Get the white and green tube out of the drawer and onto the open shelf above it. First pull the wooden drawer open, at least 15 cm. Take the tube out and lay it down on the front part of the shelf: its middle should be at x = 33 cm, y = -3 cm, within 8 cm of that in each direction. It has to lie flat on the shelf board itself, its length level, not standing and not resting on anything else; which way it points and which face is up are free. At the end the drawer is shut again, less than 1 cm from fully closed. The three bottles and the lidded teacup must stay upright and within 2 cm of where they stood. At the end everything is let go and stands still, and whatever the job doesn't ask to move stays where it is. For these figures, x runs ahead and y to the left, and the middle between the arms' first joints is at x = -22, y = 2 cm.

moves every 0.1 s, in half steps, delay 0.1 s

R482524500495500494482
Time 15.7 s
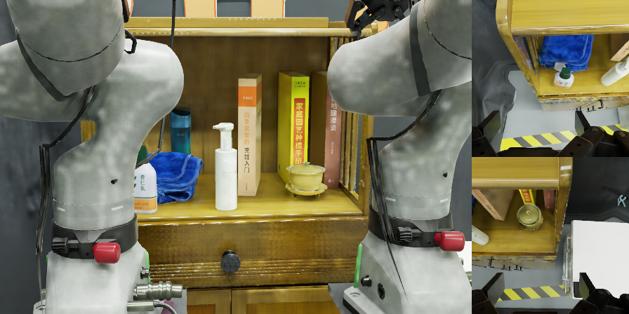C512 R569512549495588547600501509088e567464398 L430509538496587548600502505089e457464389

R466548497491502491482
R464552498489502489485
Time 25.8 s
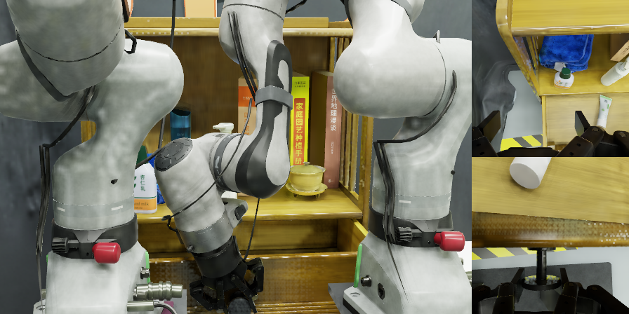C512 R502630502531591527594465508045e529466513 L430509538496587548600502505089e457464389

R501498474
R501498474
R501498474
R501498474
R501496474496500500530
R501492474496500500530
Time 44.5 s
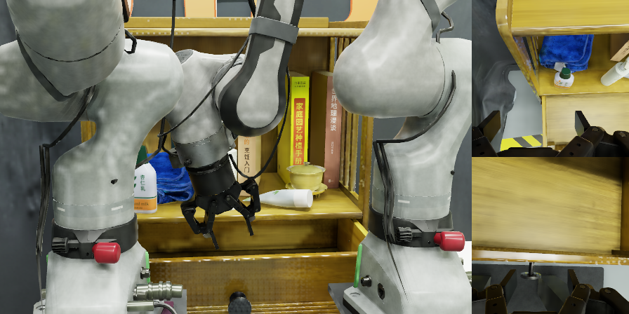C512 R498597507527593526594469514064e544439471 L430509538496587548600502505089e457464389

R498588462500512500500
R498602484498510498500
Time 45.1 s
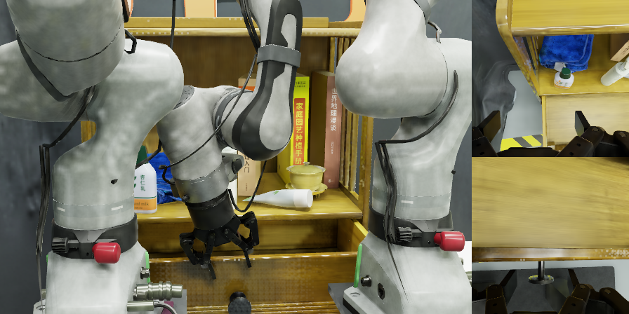C512 R497613507526593527595471509064e535448493 L430509538496587548600502505089e457464389

R494520579504500496500
R494508597508498495500
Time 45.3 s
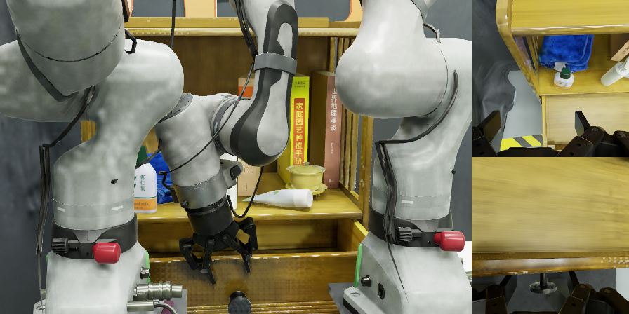C512 R497614509526593526595471508064e534450496 L430509538496587548600502505089e457464389

R496504603510496497500
R497502611512494497500
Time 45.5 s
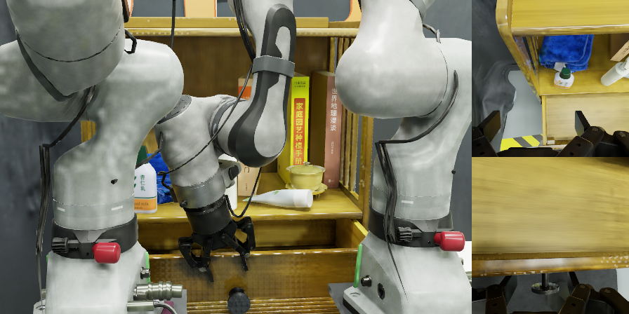C512 R496615516526592529595471507064e534451498 L430509538496587548600502505089e457464389

R496502615512494497500
R497500611512494495500
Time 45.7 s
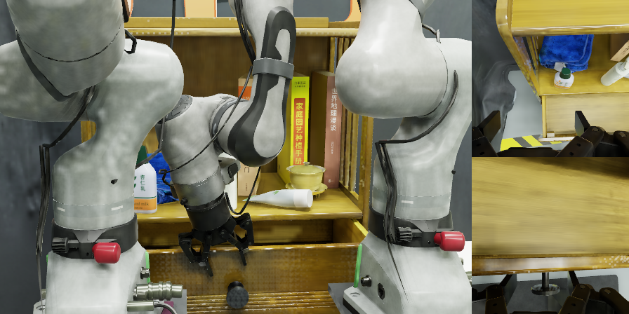C512 R495615523525592532596472507064e534452499 L430509538496587548600502505089e457464389

R497500613512494495500
R496502615512494495500
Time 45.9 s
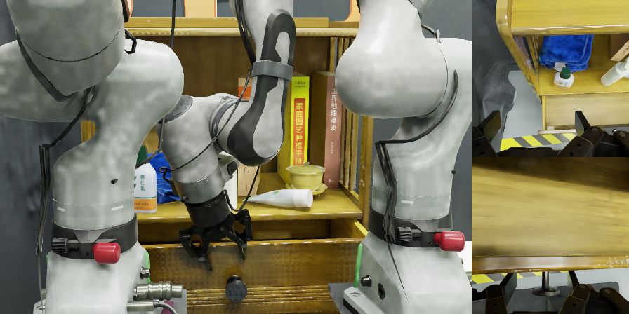C512 R495615528525591534596471507064e534452500 L430509538496587548600502505089e457464389

R497502611512494495500
R498504615512494497500
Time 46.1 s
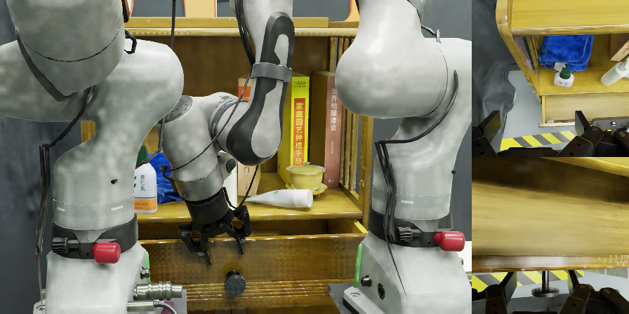C512 R494615535524590537595471507064e534453502 L430509538496587548600502505089e457464389

R497504613512494497500
R499504609510494497500
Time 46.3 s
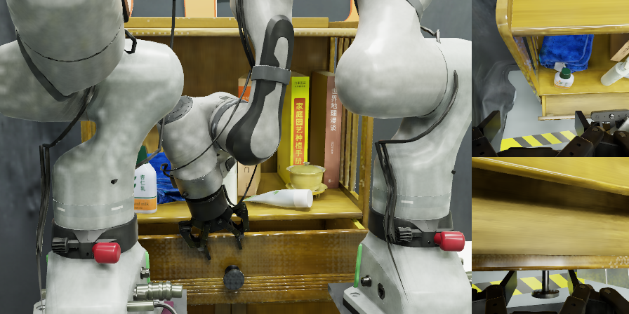C512 R494615542524589540595471508064e534455504 L430509538496587548600502505089e457464389

R501504584508496495500
R501504572506496495500
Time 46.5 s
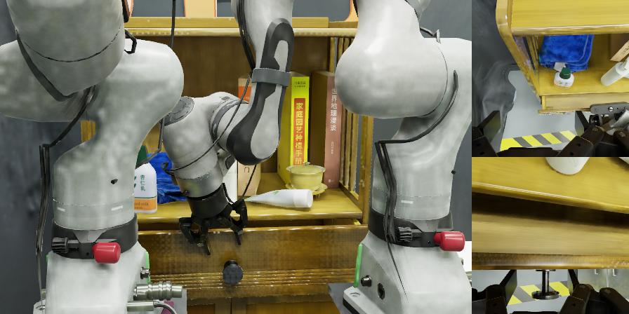C512 R493615549523588542596472507064e534456506 L430509538496587548600502505089e457464389

R502504562506496495500
R504504556505496493500
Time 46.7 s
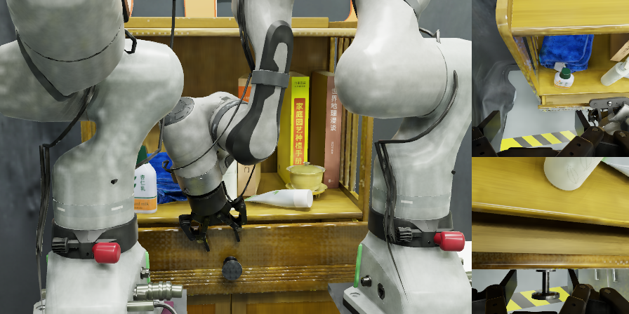C512 R492615554523587544596472507064e534457507 L430509538496587548600502505089e457464389

R503504552503496494500
R503504548503496494500
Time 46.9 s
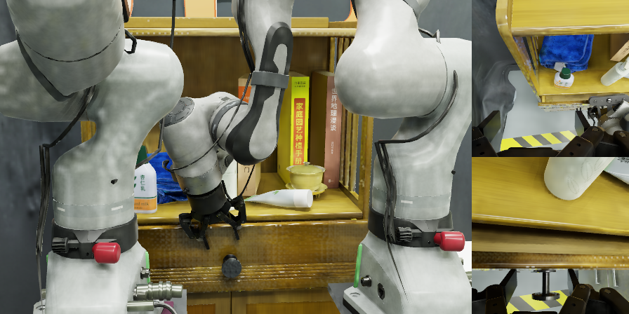C512 R492615557523586545596471507064e534458508 L430509538496587548600502505089e457464389

R504504544504496496500
R506504542504496496500
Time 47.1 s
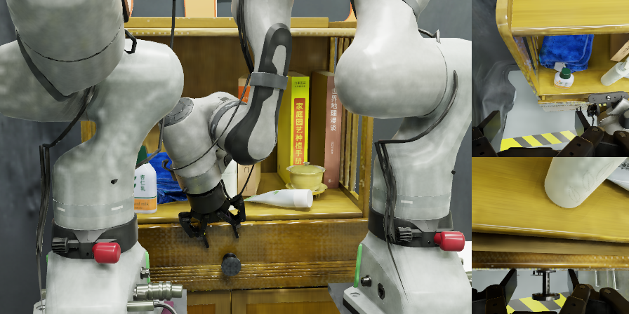C512 R492615559523586546595471507064e534458508 L430509538496587548600502505089e457464389

R506504538504496496500
R506504538
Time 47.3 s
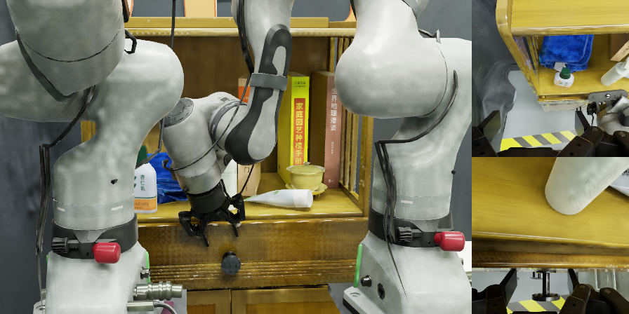C512 R492615560522586546595471507064e534459509 L430509538496587548600502505089e457464389

R505504534
R507504529
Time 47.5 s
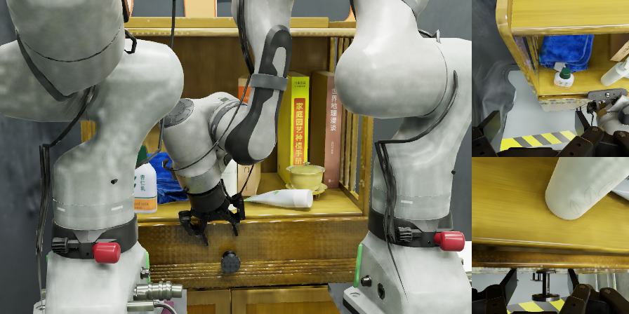C512 R492615561522585547595471507064e534459509 L430509538496587548600502505089e457464389

R506504523
R506504523
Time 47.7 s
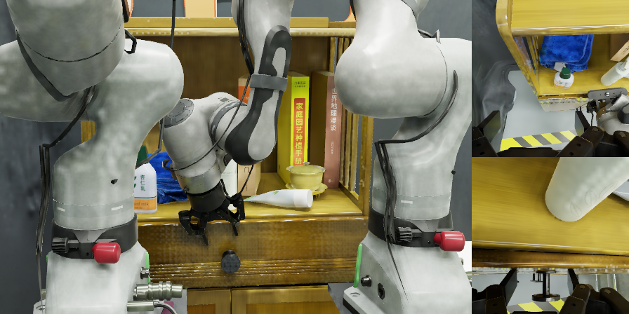C512 R492615562522585547595471507064e534459509 L430509538496587548600502505089e457464389

R506504523
R506504523
R506504523
R506504523
R506504523
R510498501
R512492477
R513478450
R517464426
R520456422
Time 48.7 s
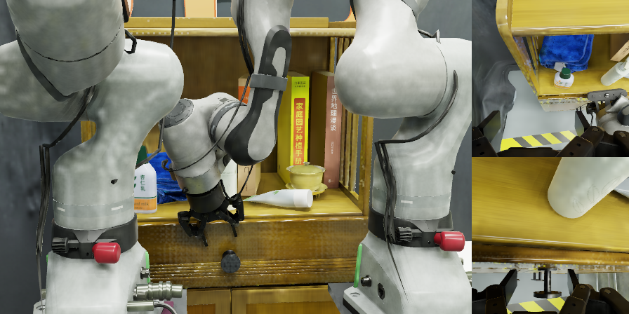C512 R491615560522586547595471508064e534458508 L430509538496587548600502505089e457464389

R526426421503500494500
R530402423503502494500
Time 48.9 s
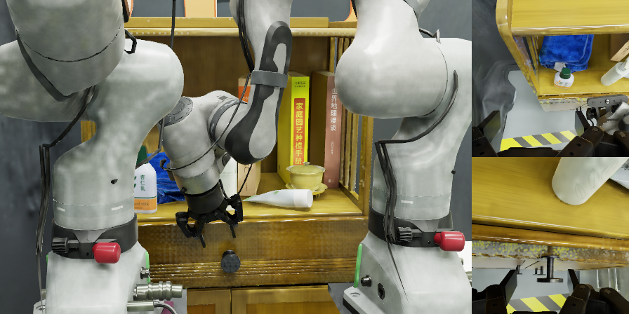C512 R490613554521586547595472509064e534456506 L430509538496587548600502505089e457464389

R533380428503502494500
R535364434503500494500
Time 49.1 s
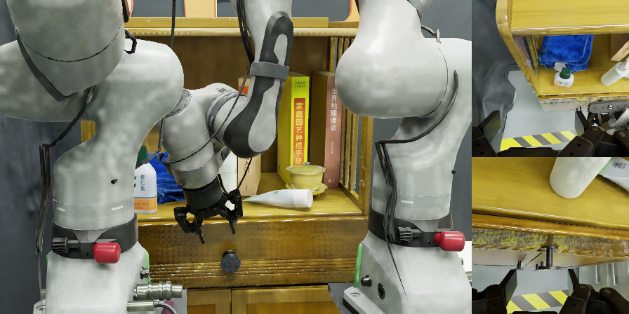C512 R490608549521586547596472508064e536452501 L430509538496587548600502505089e457464389

R537392452503498492500
R537428468501498494500
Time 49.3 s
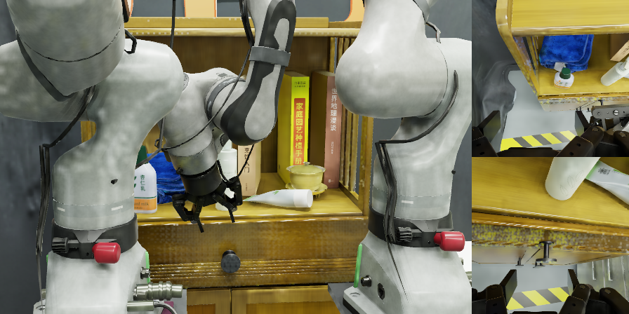C512 R490600546521586547596472507064e539447493 L430509538496587548600502505089e457464389

R536462478499498494500
R532488483497500492500
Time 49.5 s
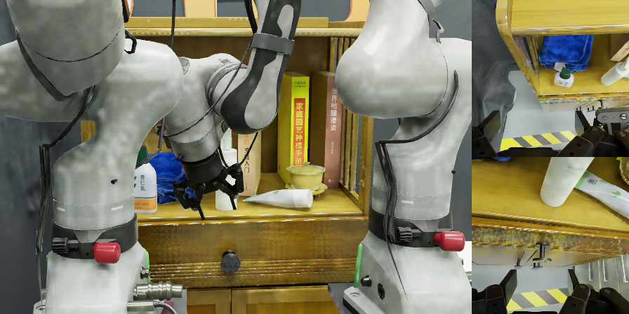C512 R491594545521585549596472507064e541443487 L430509538496587548600502505089e457464389

R524498483495500494500
R521500486495498494500
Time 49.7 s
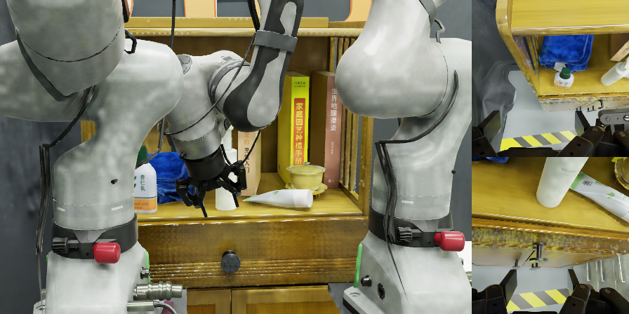C512 R492593544522584549595471507064e542442485 L430509538496587548600502505089e457464389

R517498490
R512494495
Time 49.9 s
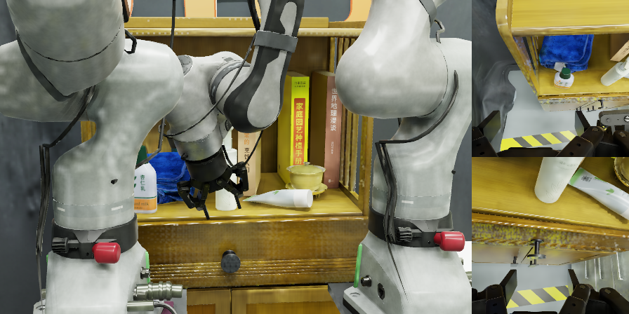C512 R493593543523585548595470508064e542442485 L430509538496587548600502505089e457464389

R506494497
R500494500
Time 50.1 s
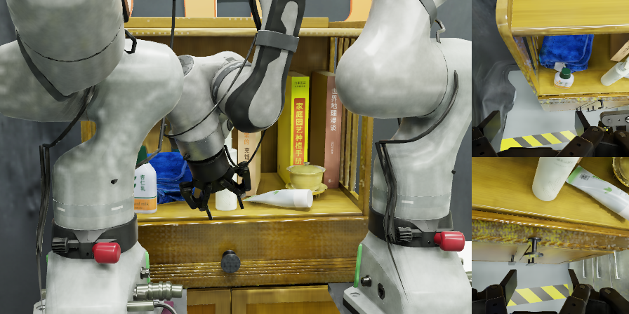C512 R495593542524585548595469508064e542442484 L430509538496587548600502505089e457464389

R498496500
R496500500
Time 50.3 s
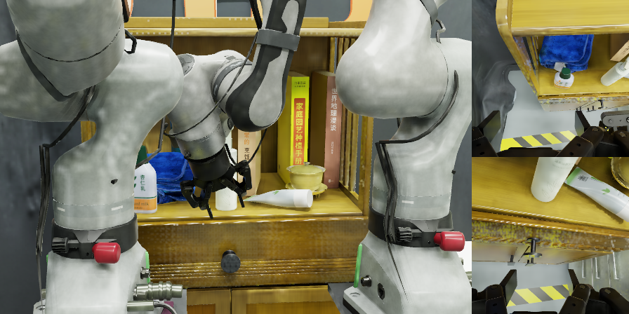C512 R495592542524585548595469508064e543442483 L430509538496587548600502505089e457464389

hold
R498504498
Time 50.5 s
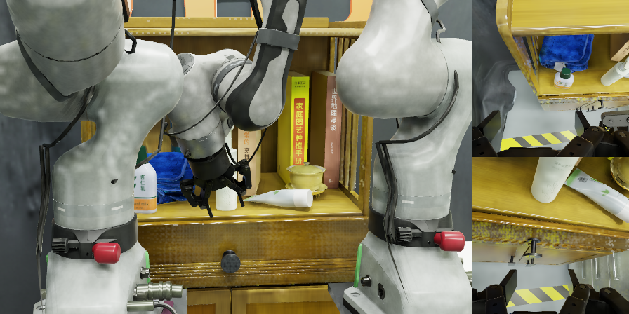C512 R495592543524584548595469508064e543442483 L430509538496587548600502505089e457464389

R498504498
R498504498
R498504500
R498504500
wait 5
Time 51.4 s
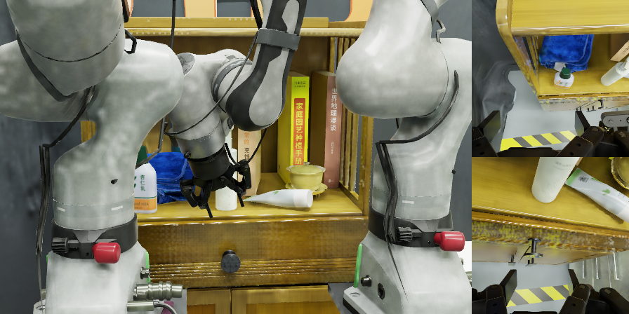C512 R495592542523585548595469509064e543442483 L430509538496587548600502505089e457464389

hold
hold
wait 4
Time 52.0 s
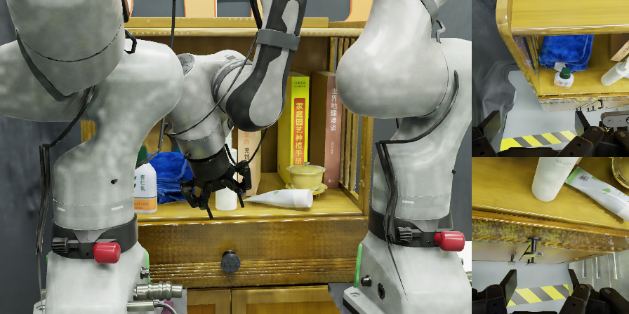C512 R495593542523585548595469509064e543442483 L430509538496587548600502505089e457464389

hold
hold
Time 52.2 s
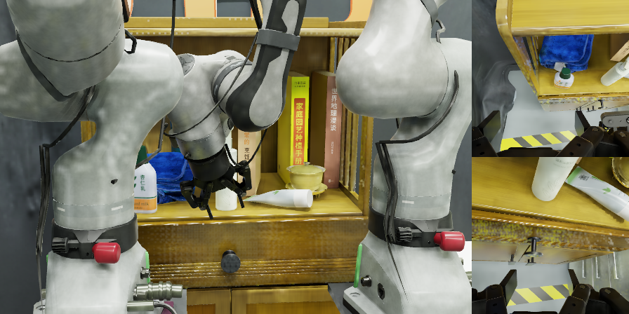C512 R495593542523585548595469509064e543442483 L430509538496587548600502505089e457464389

hold
hold
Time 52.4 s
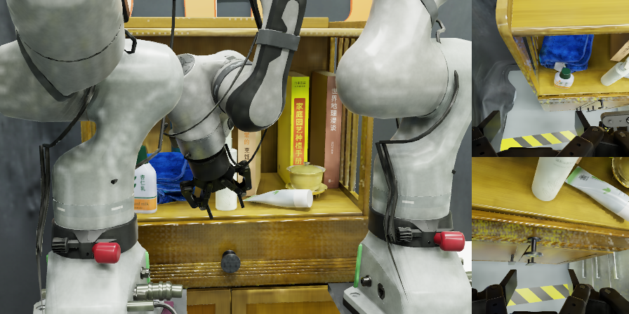C512 R495593542523585548595469509064e543442483 L430509538496587548600502505089e457464389

hold
hold
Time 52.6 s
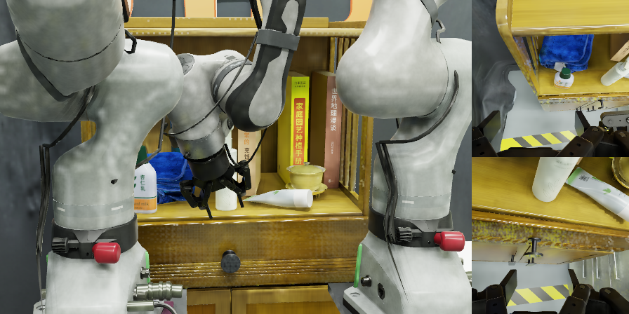C512 R494593542523585548595469509064e543442483 L430509538496587548600502505089e457464389

done
